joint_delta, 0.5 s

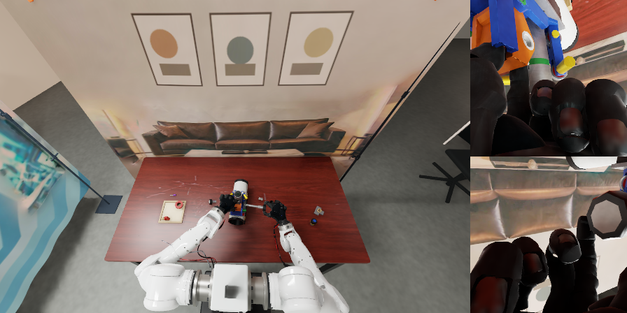R joints -100 -51 68 -93 -57 -2 -45, 444 -172 170, 39 72 -57, -87 10 -48, 34, tips -56 -132 168, -28 -171 163, -30 -151 102, -14 -149 95, -2 -130 70. L joints 78 -55 -45 -118 69 20 -22, 440 6 196, 16 -52 -84, 97 -9 24, 14, tips -18 143 197, -6 156 185, -1 133 118, 2 131 100, 14 126 83. Camera -71 -30 1282, 63 4 -77, 4 -100 -2

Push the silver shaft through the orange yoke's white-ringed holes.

R498501495490489502495491t500500500i500500500l500500500 L500500500500500500500494t500500500i500500500r500500500l500500500
